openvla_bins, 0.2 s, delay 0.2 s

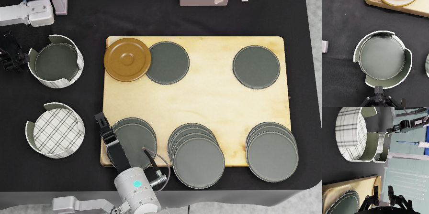R -116 31 825, -42 -71 56, -17 -54 -82, 19. L -301 -106 905, 27 22 94, 24 93 -29, 0. Camera 873, -2 -29 -96

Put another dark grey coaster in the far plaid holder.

139 147 124 129 131 141 74 128 128 128 128 128 128 0
